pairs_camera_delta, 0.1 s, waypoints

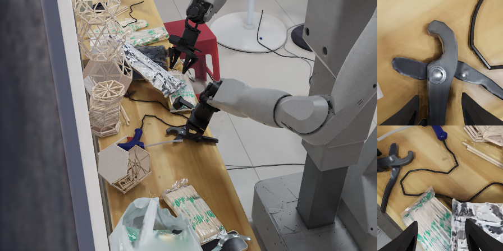R -39 -209 1932, -35 93 8, -83 -35 44, 51. L 8 23 1847, -40 62 68, 31 -61 73, 47. Base. Head 0 57. Camera 1215, 0 -77 -63

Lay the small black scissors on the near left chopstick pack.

R: position x=+0 y=+0 z=+0 rotation rx=-0.1 ry=-0.4 rz=-0.7 grip=+1 | L: position x=+9 y=-35 z=-25 rotation rx=-0.4 ry=-0.3 rz=-0.9 grip=+1 | base forward=+0 left=+0 turn_left=+0.0
